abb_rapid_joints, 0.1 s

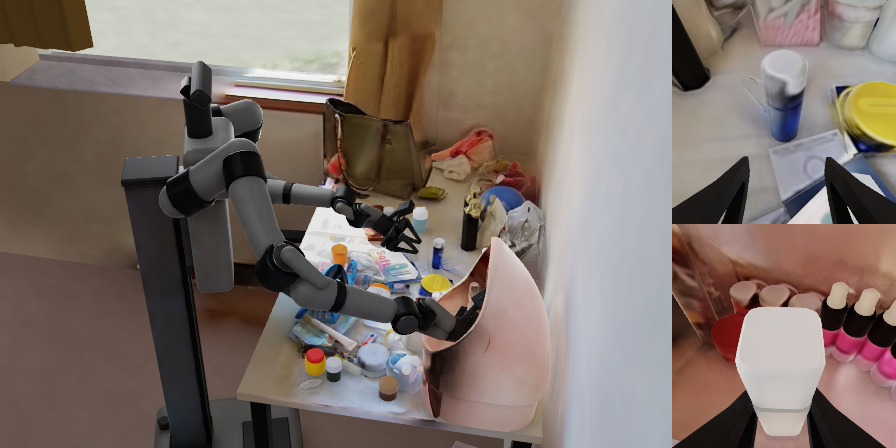R joints -34 56 -42 -73 66 1 -6, 608 -391 161, 89 11 -44, 13 -99 0, 29. L joints 3 25 -18 -108 18 30 -2, 545 105 63, 80 -35 -49, -39 -92 1, 48. Camera 97 -1530 1287, 11 82 -56, 99 -13 0
T_ROB_R: MoveAbsJ [-34.0,56.2,-42.0,-73.3,65.5,0.6,-5.6], vmax, fine, tool0;
T_ROB_R: g_MoveTo 29.1;
T_ROB_L: MoveAbsJ [3.2,25.4,-18.3,-108.3,17.7,29.8,-2.2], vmax, fine, tool0;
T_ROB_L: g_MoveTo 48.2;

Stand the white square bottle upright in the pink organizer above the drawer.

T_ROB_R: MoveAbsJ [-33.6,55.7,-41.5,-72.7,65.1,-0.4,-6.2], vmax, fine, tool0;
T_ROB_R: g_MoveTo 17.8;
T_ROB_L: MoveAbsJ [2.8,25.0,-18.3,-107.2,17.2,29.3,-2.5], vmax, fine, tool0;
T_ROB_L: g_MoveTo 48.9;
